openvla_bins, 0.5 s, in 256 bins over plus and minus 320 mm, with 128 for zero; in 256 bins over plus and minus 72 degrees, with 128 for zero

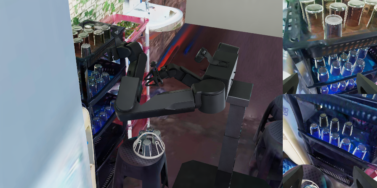R 32 -74 2029, -89 42 17, -10 -55 83, 62. L -164 -211 1681, -72 -1 70, 63 -44 64, 71. Camera 1137, 0 -83 -56

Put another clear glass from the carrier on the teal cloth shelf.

145 177 147 130 101 100 158 128 128 128 128 128 128 184
